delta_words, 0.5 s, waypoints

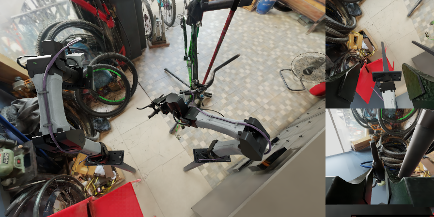R -22 709 402, -48 48 73, 38 87 -32, 24. L -367 584 406, 1 89 46, 100 -1 0, 87. Camera 1908, 1 89 46, 100 -1 0

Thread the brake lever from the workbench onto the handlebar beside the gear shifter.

R right 18 down 22 away 22 tipnear 20 cw 3 tipright 17 close 24 L right 0
